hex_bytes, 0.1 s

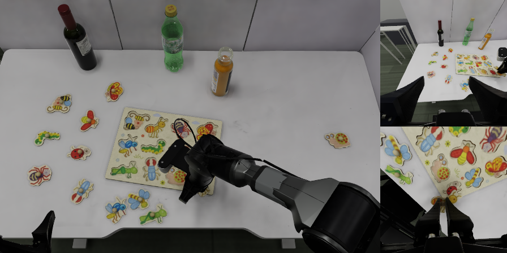R 27 776 219, -5 100 3, 57 1 82, 11. L -308 609 105, 3 54 84, 100 2 -5, 99. Camera 847, 1 90 43, 100 -1 0

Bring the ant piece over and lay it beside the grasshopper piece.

81D74B8198028097C5FFF800800800800800800000
